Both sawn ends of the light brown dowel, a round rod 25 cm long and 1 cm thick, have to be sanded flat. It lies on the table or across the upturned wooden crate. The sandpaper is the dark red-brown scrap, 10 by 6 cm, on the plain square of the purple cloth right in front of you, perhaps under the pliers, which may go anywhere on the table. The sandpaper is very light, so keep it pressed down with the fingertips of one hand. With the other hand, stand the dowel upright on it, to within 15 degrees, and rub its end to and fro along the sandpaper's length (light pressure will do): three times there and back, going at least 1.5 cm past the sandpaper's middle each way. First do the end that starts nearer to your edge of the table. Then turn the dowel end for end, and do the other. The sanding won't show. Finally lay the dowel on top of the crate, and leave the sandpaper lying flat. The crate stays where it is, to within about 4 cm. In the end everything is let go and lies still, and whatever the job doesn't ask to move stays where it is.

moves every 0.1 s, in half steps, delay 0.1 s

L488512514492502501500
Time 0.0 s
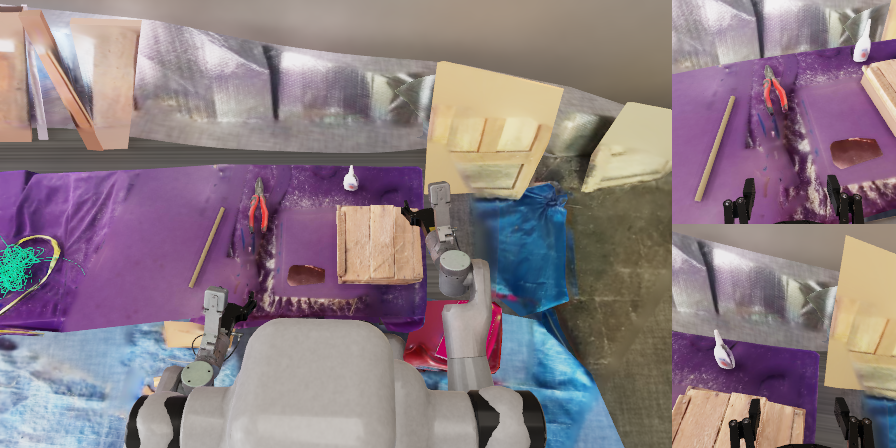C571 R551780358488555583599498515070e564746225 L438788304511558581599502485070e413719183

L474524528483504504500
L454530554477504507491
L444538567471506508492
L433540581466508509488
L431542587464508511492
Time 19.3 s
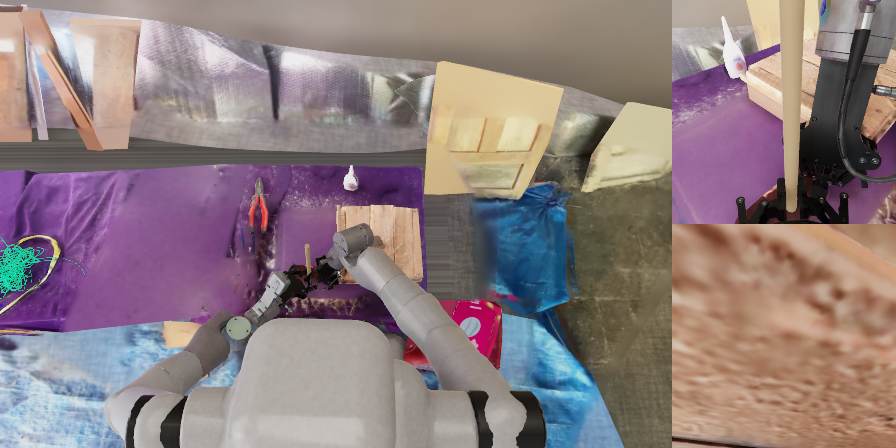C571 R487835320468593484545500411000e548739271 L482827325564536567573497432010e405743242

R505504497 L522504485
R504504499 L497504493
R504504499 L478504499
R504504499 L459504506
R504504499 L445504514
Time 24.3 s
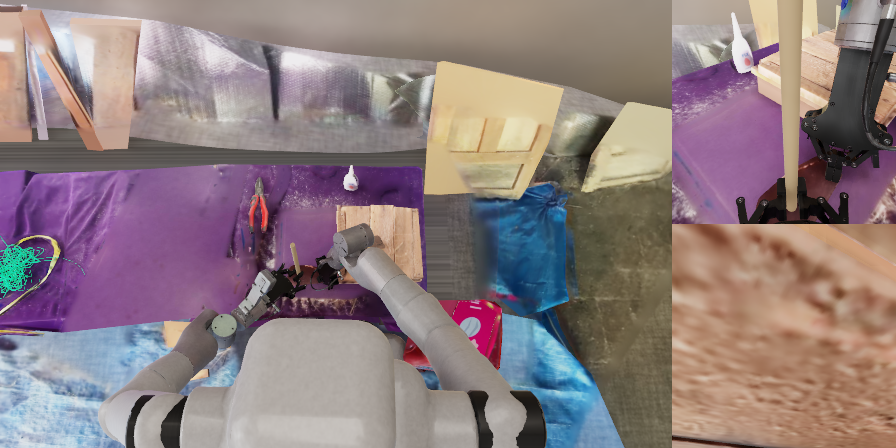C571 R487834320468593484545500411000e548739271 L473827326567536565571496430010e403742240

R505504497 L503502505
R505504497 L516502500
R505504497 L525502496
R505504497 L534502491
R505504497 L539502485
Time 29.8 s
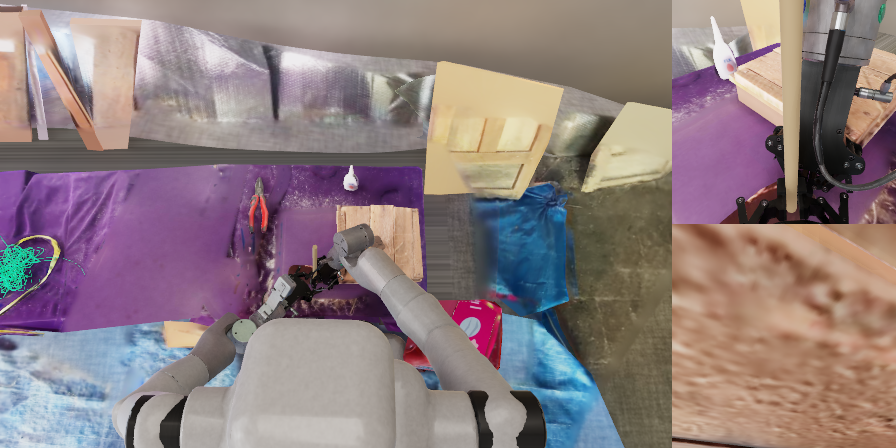C571 R487835320468593484545500411000e548739271 L484827324565535567572497431010e408745239

R504502499 L481502505507500495491
R504504499 L466502511
R504504499 L451502517
R505504497 L438502521
R505502497 L433502527
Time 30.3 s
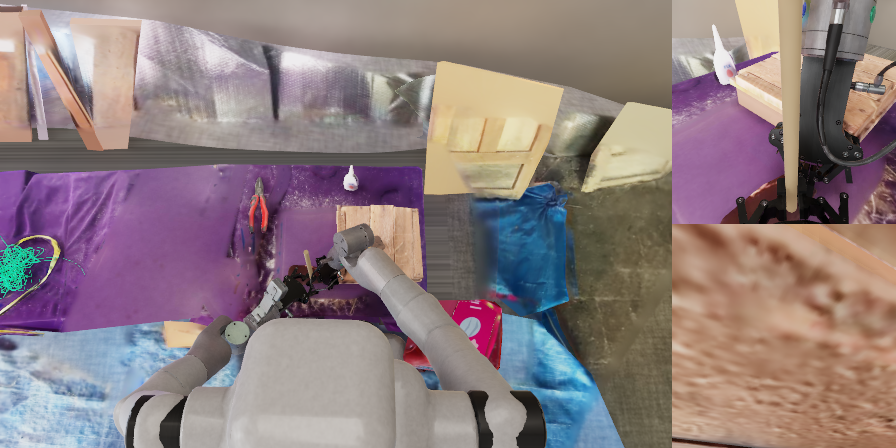C571 R487835320468593484545500411000e548739271 L481827323569530566570496429010e408745240

R504502499 L435500527
R504504499 L446500524
R505504497 L457502520
R505504497 L480502515
R504504499 L494500511
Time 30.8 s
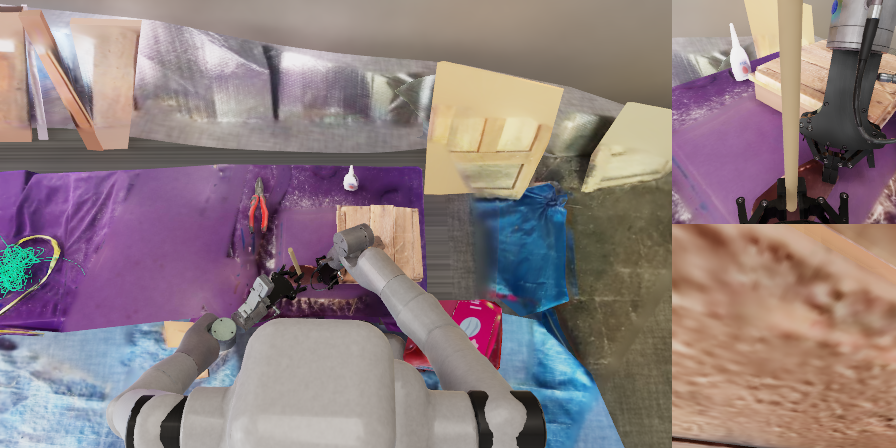C571 R487835320468593484545500411000e548739271 L474827325569530566570496429010e406744241

R504504499 L505500507
R505504497 L514500502
R505502497 L522502499
R504502499 L529502494
R504504499 L532502491
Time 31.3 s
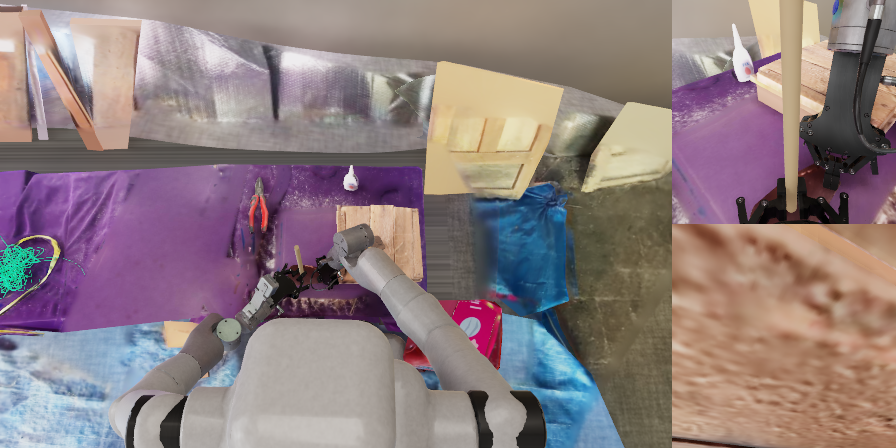C571 R487835320468593484545500411000e548739271 L477827326566530569572498431010e407744240

R505504497 L532502489
R505504497 L530502488
R504502499 L530502488
R504504499 L524502489
R505504497 L517502492
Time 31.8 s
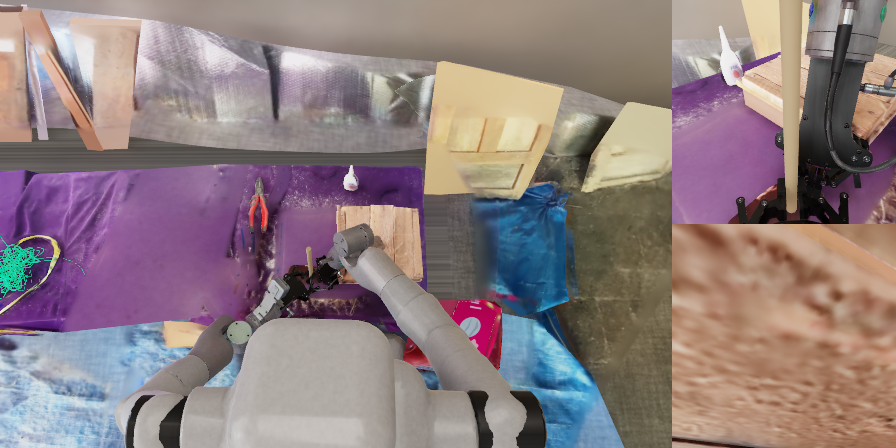C571 R487835320468593484545500411000e548739271 L483827324566530568572498431010e409745240

R505502497 L494502499
R504502499 L475502504
R504504499 L456502510
R503504496 L441502520
R503504496 L434502525
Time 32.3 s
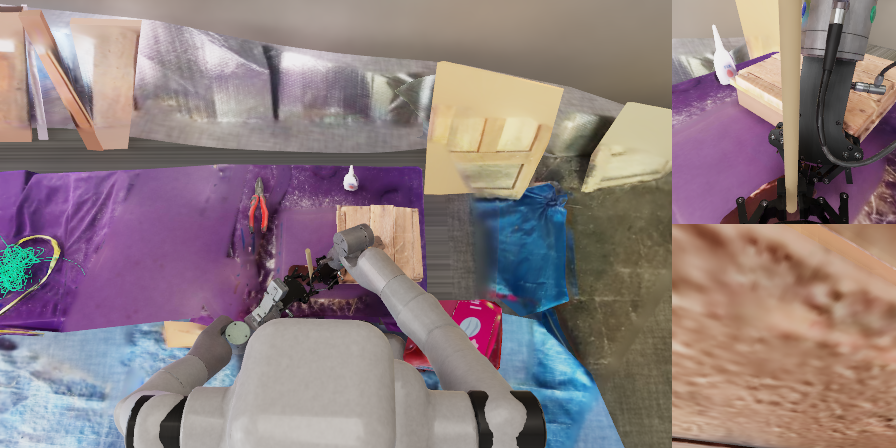C571 R487835320468593484545500411000e548739271 L481827323569530566570496429010e408745240

R504502499 L433500529
R504502499 L446500524
R505504497 L456500522e496498497
R505504497 L480500513e503502494
R504504499 L499500508
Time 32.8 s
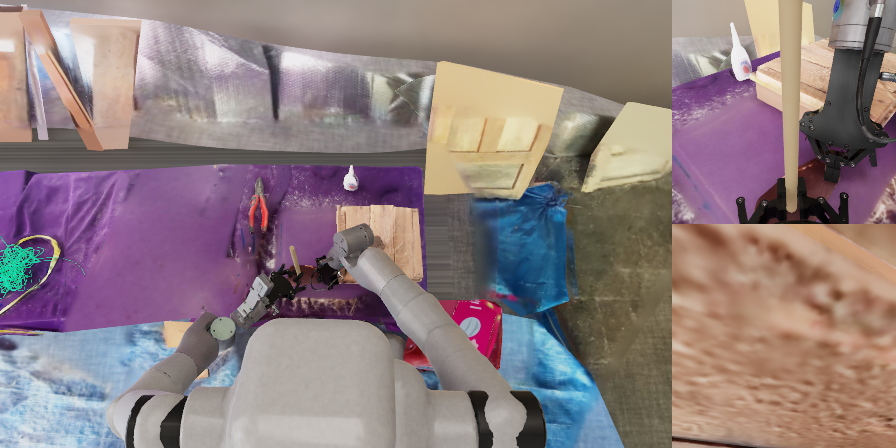C571 R487835320468593484545500411000e548739271 L473827326568530567571497429010e406744240

R504504499 L512500504
R505504497 L522500499
R505502497 L527500496
R504502499 L529500492
R504504499 L530502490
